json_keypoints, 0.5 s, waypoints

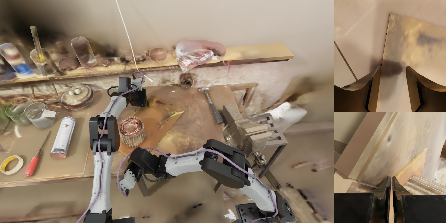R 269 229 14, 29 76 -58, 42 45 79, 3. L 626 152 24, 57 -51 -64, -48 -84 24, 41. Camera -94 65 807, 63 -4 -78, -10 -99 -3
{"right": {"points": [233.8, 137.7, 83.6, 264.0, 223.5, 4.4, 273.7, 233.8, 22.7]}, "left": {"points": [557.2, 212.6, 101.0, 611.5, 125.8, 31.4, 640.7, 177.3, 16.7]}}

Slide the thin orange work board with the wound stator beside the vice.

{"right": {"points": [244.0, 120.1, 75.4, 275.3, 197.7, -11.5, 286.2, 209.2, 6.0]}, "left": {"points": [550.5, 191.2, 84.2, 593.8, 98.3, 14.9, 625.2, 146.2, -3.6]}}
